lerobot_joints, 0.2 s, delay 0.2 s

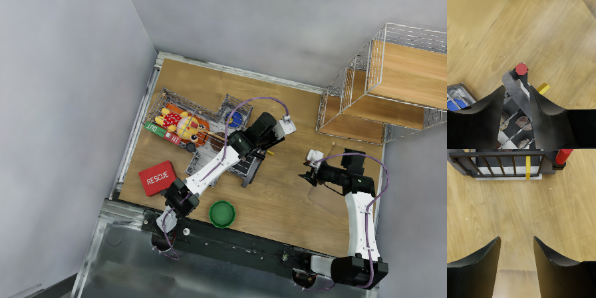R joints 3 97 81 -57 -48 -67, 351 -186 156, 16 75 -64, 97 -23 -2, 45. L joints -35 123 113 -34 15 14, 448 -40 159, 43 -61 -67, -81 -58 1, 33. Camera 172 93 1117, 19 4 -98, 23 -97 0
{"right_j1.pos": 2.6, "right_j2.pos": 97.3, "right_j3.pos": 81.1, "right_j4.pos": -56.7, "right_j5.pos": -48.1, "right_j6.pos": -66.7, "right_grip.pos": 54, "left_j1.pos": -34.8, "left_j2.pos": 122.7, "left_j3.pos": 113.0, "left_j4.pos": -34.1, "left_j5.pos": 15.0, "left_j6.pos": 14.1, "left_grip.pos": 41}

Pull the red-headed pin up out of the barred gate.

{"right_j1.pos": 2.8, "right_j2.pos": 99.0, "right_j3.pos": 83.8, "right_j4.pos": -60.3, "right_j5.pos": -47.6, "right_j6.pos": -70.0, "right_grip.pos": 54, "left_j1.pos": -35.2, "left_j2.pos": 123.2, "left_j3.pos": 113.2, "left_j4.pos": -33.1, "left_j5.pos": 14.9, "left_j6.pos": 14.2, "left_grip.pos": 40}
